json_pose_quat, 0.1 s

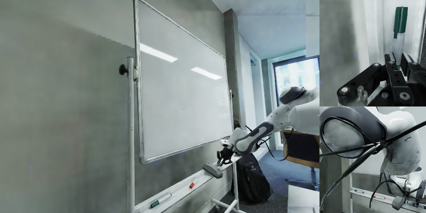R 564 -429 54, 55 -2 -84, -83 11 -55, 16. Camera 118 689 439, 70 -71 8, -71 -70 -3
{"arm": {"position": [0.564, -0.429, 0.054], "rotation": [0.208, -0.639, 0.714, -0.197], "gripper": 0.016}}

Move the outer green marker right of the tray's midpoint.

{"arm": {"position": [0.575, -0.430, 0.045], "rotation": [0.201, -0.661, 0.691, -0.214], "gripper": 0.000}}
